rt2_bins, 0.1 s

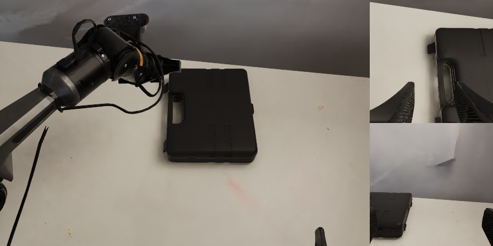R 183 -276 236, 99 11 2, 11 -99 1, 100. L 488 95 213, 60 -6 -80, 5 -99 12, 36. Camera 13 -43 736, 56 7 -82, 12 -99 0

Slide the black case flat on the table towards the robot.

0 128 128 128 128 128 128 0 130 125 119 130 132 129 166
